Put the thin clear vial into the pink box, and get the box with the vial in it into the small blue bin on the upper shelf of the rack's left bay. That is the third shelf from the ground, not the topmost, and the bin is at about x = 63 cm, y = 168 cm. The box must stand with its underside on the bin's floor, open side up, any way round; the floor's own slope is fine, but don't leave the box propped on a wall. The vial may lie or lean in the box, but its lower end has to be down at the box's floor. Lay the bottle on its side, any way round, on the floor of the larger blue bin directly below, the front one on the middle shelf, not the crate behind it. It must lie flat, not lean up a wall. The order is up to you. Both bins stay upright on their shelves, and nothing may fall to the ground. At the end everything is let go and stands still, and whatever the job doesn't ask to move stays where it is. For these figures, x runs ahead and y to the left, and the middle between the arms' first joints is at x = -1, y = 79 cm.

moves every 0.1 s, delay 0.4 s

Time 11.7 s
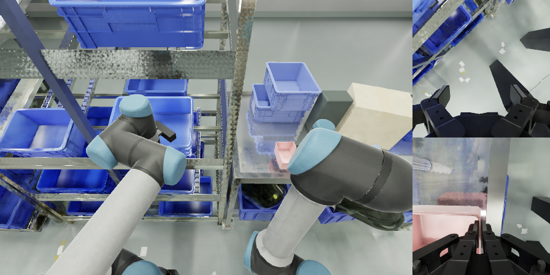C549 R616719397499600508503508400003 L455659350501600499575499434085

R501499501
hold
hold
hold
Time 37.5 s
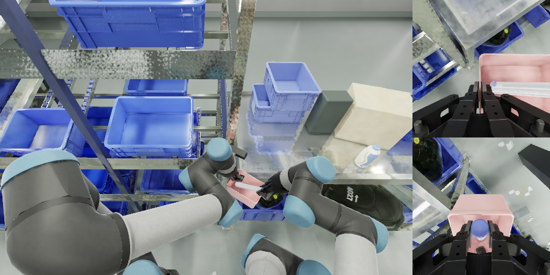C549 R553687344466591524440499420021 L529695363526595520580490441003

R498502501
R498502500
R498502500
R498503500
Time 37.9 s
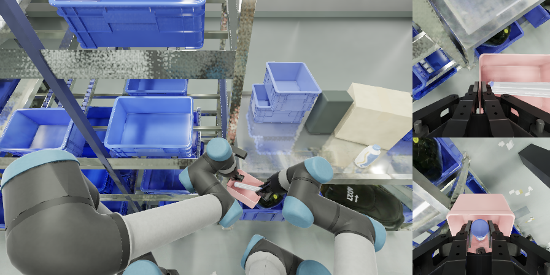C549 R553689345466591524440499420021 L529695363526595520580490441003

R498502501
R498502501
R498502501
R498502501
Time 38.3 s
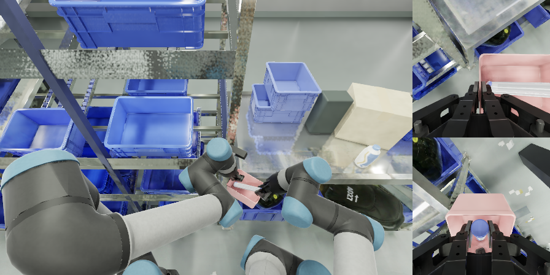C549 R552689345466591524440499420021 L529695363526595520580490441003

R498502500
R498501500
hold
hold
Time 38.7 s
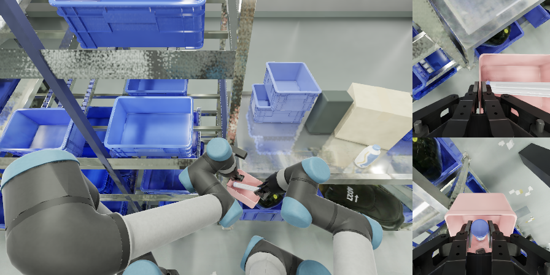C549 R552690346466591524440499420021 L529695363526595520580490441003

hold
hold
R500500500500500500540
R500500500500500500540
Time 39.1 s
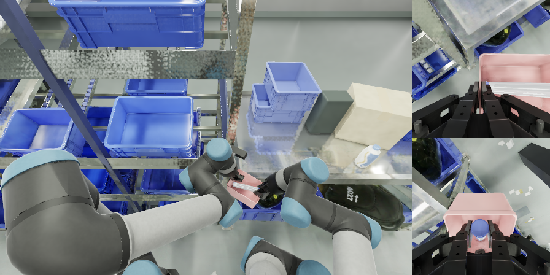C549 R551690346466591524440499420021 L529695363526595520580490441003

R500499500500500500540
R501499500500500500540
R502493499500500500540
R504487498500500500533
R504487498500500500522
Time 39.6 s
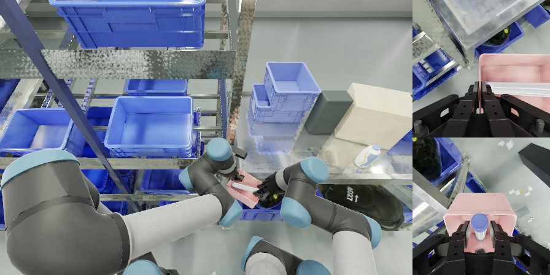C549 R551690346466591524440499420041 L529695363526595520580490441003

R505487498500500500510
R505486498
R504486499
R504486499
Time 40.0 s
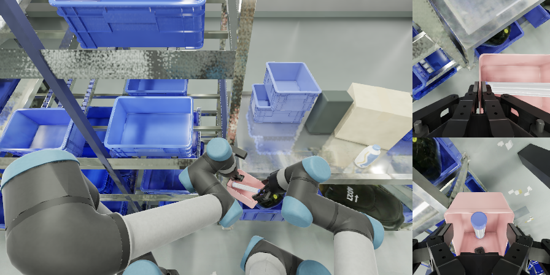C549 R552687345466591524440498420085 L529695363526595520580490441003

R505485499
R505486499
R503492500
R501496500
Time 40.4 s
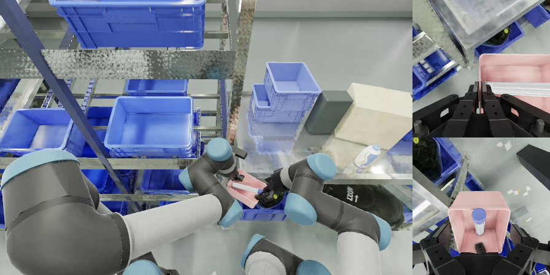C549 R553684344466591523440498420085 L529695363526595520580490441003

R501497501
R501498501
R501498501
R500498501
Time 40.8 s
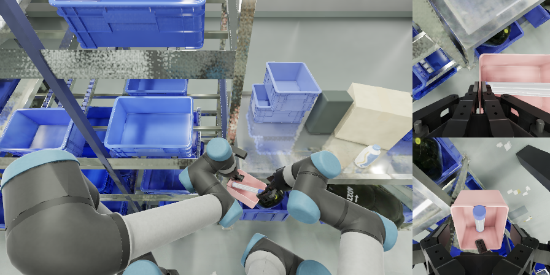C549 R554681344466591523440498420085 L529695363526595520580490441003

hold
hold
hold
hold
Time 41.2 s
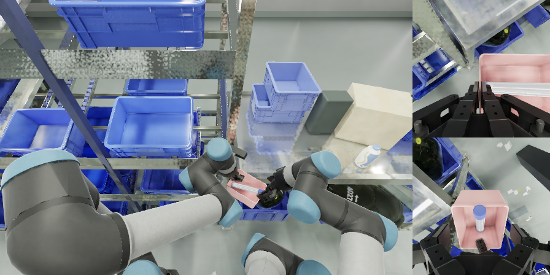C549 R554680344466591524440498420085 L529695363526595520580490441003

L496500501
L487501505
L472501511499500502497
L455502516498500504497
L440501519496499505497
L427501519496499504497
L417500516495499504497
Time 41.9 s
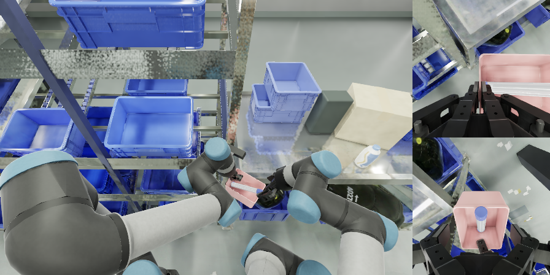C549 R554680344466591524440498420085 L525696365525595520580491441003

L407499511494499503497
L400498503492498502497
L396497494492498500497
L395496483492498499497
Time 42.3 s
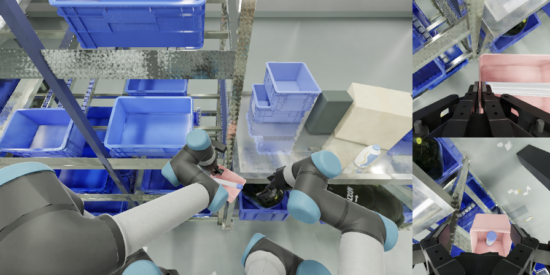C549 R554680344466591524440498420085 L500697372519597515581493442003

L397495473493498497497
L402493463494497495497
L409492455495497493497
L417491448496497492497
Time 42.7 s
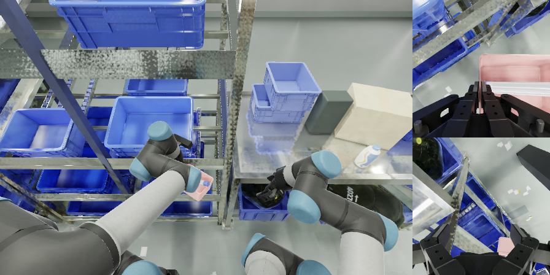C549 R554680344466591524440498420085 L463697371517598505582488444003

L427490443498496491497
L437489440499496490497
L448488440501495490497
L459488442502496490497
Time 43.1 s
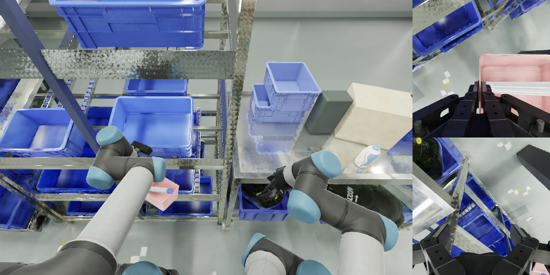C549 R554680344466591524440498420085 L429695356524597498583478448003

L468488446504495491497
L475489451505496492497
L482490459505496493497
L487492467504496495497
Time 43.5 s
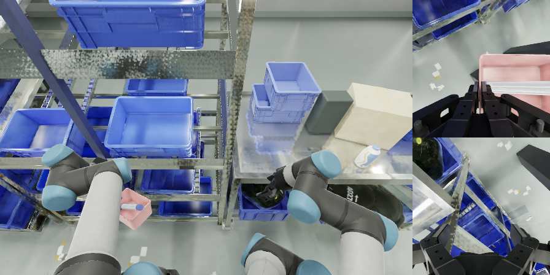C549 R554680344466591524440498420085 L409692334536593499582468453003

L492493476503497496497
L495495485502498498497
L498496494
L499498499
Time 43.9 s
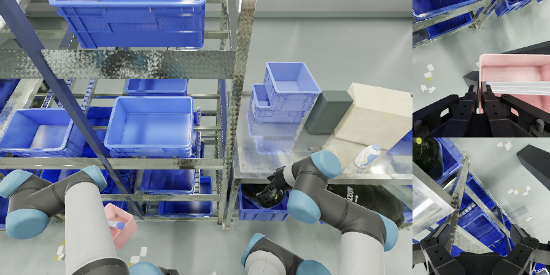C549 R554680344466591524440498420085 L402689318545589506581462455003

L499498500
hold
hold
hold
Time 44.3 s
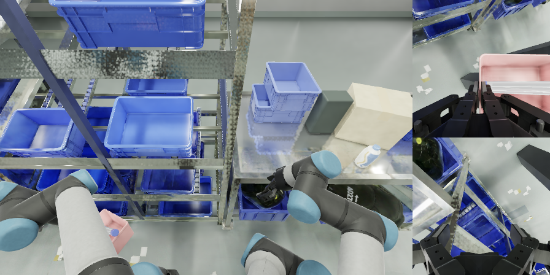C549 R554680344466591524440498420085 L400688314546588507581461456003

hold
L497497503
L489492512501498501497
L477485524502497502497
L464478537503495503497
L452473548504494503497
L442469558505492504497
L432467565505491504497
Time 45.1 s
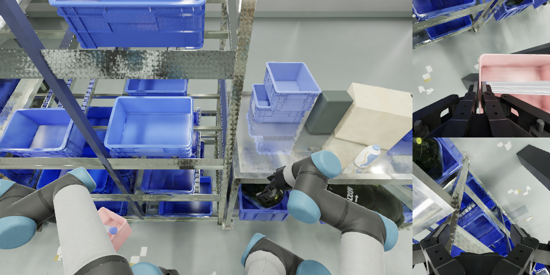C549 R554680344466591524440498420085 L397685318545589510582463457003

L425467571506490505497
L418469574506489505497
L414471576507488505497
L411475575507488505497
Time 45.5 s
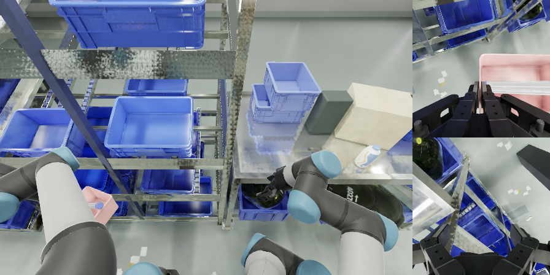C549 R554680344466591524440498420085 L378674338540590519587469463003

L410480574508488504497
L411485570508489504497
L414489565508489504497
L419494559507489504497
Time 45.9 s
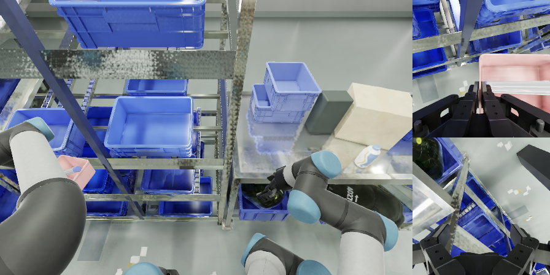C549 R554680344466591524440498420085 L347663365530590531594478473003

L425499552507490504497
L432502545507491503497
L442505537506492503497
L451507530505493502497
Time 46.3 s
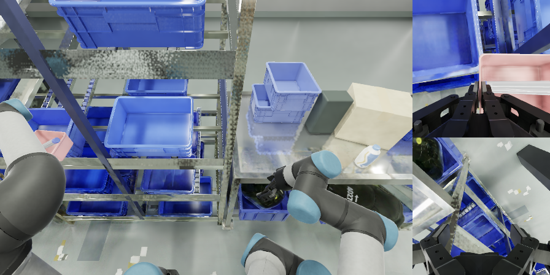C549 R554680344466591524440498420085 L317657390520588544598485485003

L461507524504494501497
L471507516504496501497
L483506510502497500497
L492505504
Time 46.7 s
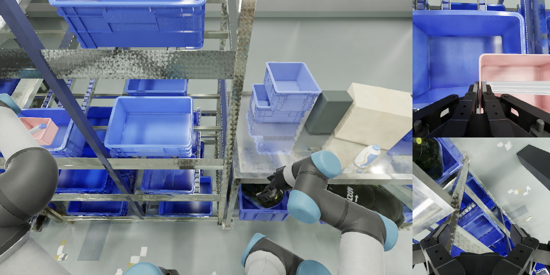C549 R554680344466591524440498420085 L295658405512584552599490494003

L497503502
L499503500
L499503500
L499504500
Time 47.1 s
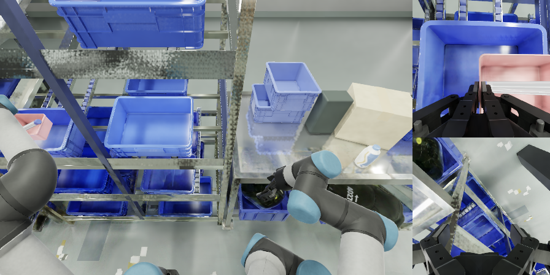C549 R554680344466591524440498420085 L287659409509583556600491498003

L499503500
L500502500
hold
hold
